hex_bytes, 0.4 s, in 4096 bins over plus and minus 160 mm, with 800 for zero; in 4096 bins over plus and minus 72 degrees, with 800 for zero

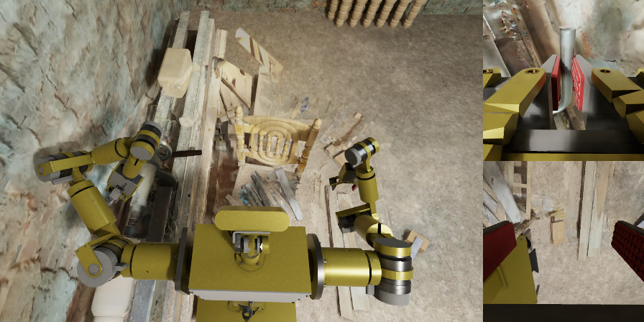R 466 1157 547, 2 100 -1, 100 -2 -5, 83. L -472 927 403, -55 84 -5, -79 -49 37, 11. Camera 1445, 0 86 52, 100 1 0

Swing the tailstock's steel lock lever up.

80080080080080080000072C87471F7B77889F6EC3
